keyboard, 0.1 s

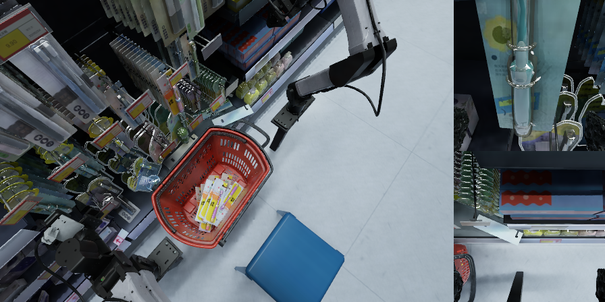R 165 509 659, -37 88 32, 65 0 76, 94. L -458 659 60, -77 21 60, 61 1 79, 85. Camera 1239, 0 93 36, 100 0 0

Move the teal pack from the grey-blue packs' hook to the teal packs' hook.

L> a7 r1 w9 x1
